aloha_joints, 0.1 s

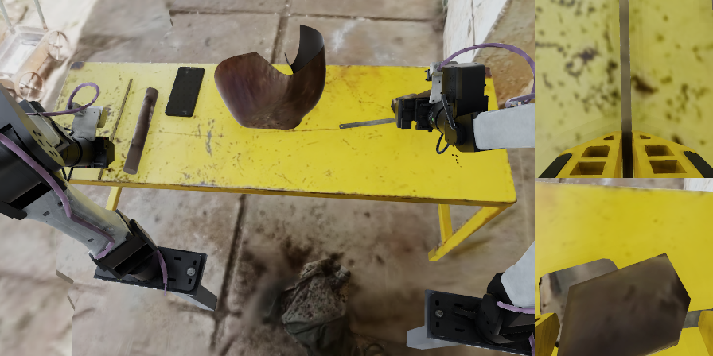R joints 16 106 46 15 5 4, 423 -203 37, 70 11 -70, 17 -98 1, 92. L joints 49 91 34 -11 21 41, 237 498 14, 50 4 -86, 8 -100 0, 6. Camera -114 -9 728, 42 16 -89, 18 -98 -9
[0.862, 1.589, 0.600, -0.190, 0.363, 0.714, 0.06, 0.280, 1.844, 0.798, 0.268, 0.088, 0.062, 0.98]

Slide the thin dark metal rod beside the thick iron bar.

[0.863, 1.589, 0.600, -0.189, 0.363, 0.716, 0.00, 0.281, 1.848, 0.807, 0.298, 0.089, 0.050, 0.98]
